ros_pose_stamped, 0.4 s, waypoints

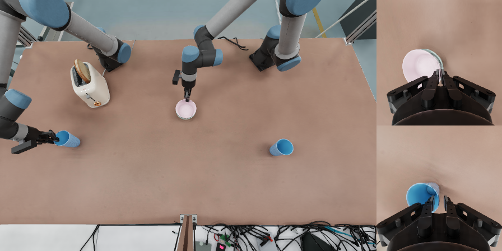R 603 -695 115, -4 11 -99, 36 -92 -12, 23. L 342 7 81, 29 -6 -96, -95 14 -29, 5. Camera 815 27 942, -33 -2 -94, 0 100 -2
right_pose: {position: {x: 0.6032, y: -0.6947, z: 0.1148}, orientation: {x: -0.981, y: -0.185, z: 0.010, w: 0.060}}
right_gripper: {position: 0.0233}
left_pose: {position: {x: 0.3416, y: 0.0072, z: 0.0806}, orientation: {x: -0.644, y: 0.751, z: -0.117, w: 0.090}}
left_gripper: {position: 0.0053}

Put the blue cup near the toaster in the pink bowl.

right_pose: {position: {x: 0.6034, y: -0.6932, z: 0.1134}, orientation: {x: -0.981, y: -0.184, z: 0.009, w: 0.059}}
right_gripper: {position: 0.0000}
left_pose: {position: {x: 0.3406, y: 0.0067, z: 0.0754}, orientation: {x: -0.643, y: 0.751, z: -0.114, w: 0.095}}
left_gripper: {position: 0.0352}
